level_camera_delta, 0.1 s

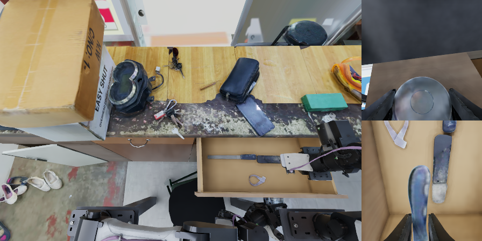R 421 611 66, -1 100 1, 2 -1 100, 16. L 369 703 -73, 90 14 41, -16 99 0, 49. Camera 797, -1 93 37, 100 1 0

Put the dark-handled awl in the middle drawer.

R494556521511499502484 L500500500500500500481
